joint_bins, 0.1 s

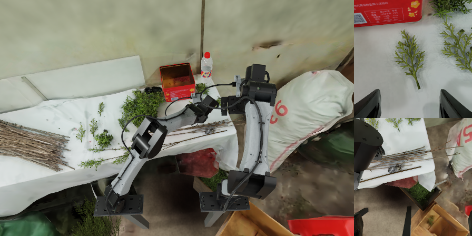R joints -13 77 98 -85 -6 -11, 273 -273 309, 46 1 -89, -1 -100 -1, 98. L joints -49 137 111 -31 -35 -40, 451 -138 72, 72 4 -69, 4 -100 -1, 57. Camera -192 -45 938, 57 1 -82, -3 -100 -3

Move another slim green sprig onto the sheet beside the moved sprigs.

128 128 128 128 128 128 255 131 136 138 128 131 133 163
